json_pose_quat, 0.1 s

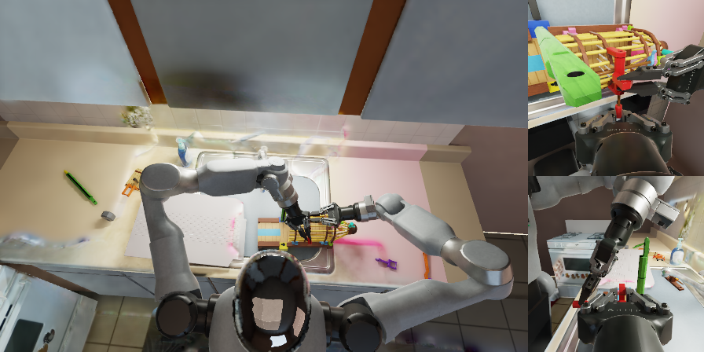R 375 -125 179, -6 95 -29, 100 6 0, 14. L 305 -134 158, -42 -48 -77, 6 -86 51, 12. Camera -95 11 1228, 52 3 -85, 6 -100 1
{"right": {"position": [0.375, -0.125, 0.179], "rotation": [0.433, -0.551, -0.587, -0.407], "gripper": 0.014}, "left": {"position": [0.305, -0.134, 0.158], "rotation": [0.263, 0.941, -0.030, -0.213], "gripper": 0.012}}

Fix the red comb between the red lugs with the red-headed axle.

{"right": {"position": [0.376, -0.126, 0.179], "rotation": [0.432, -0.550, -0.587, -0.407]}, "left": {"position": [0.308, -0.133, 0.157], "rotation": [0.260, 0.940, -0.034, -0.216], "gripper": 0.000}}
